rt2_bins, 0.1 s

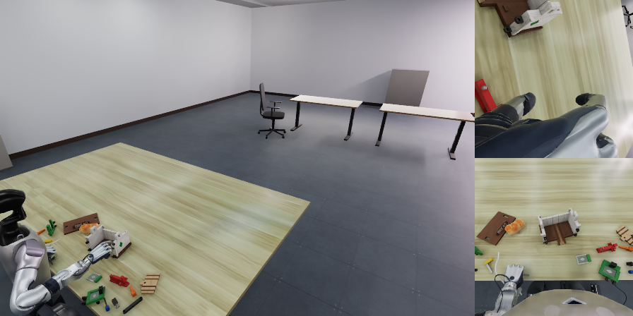R 243 -252 215, 73 29 -62, 68 -20 70, 41, tips -2 69 136, 0 124 134, -11 81 86, -26 81 86, -39 85 77. L 118 193 4, -2 9 -100, 100 0 -2, 6, tips 5 86 129, 3 107 130, 12 82 88, 27 82 88, 40 86 79. Camera -206 -1270 1109, 76 50 -41, 55 -84 0

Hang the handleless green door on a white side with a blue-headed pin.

0 128 128 128 128 128 128 131 128 128 128 128 128 128 128 128 128 128 128 128 128 128 128 128 128 128 129 129 128 255 128 128 128 128 128 128 128 128 128 128 128 128 128 128 128
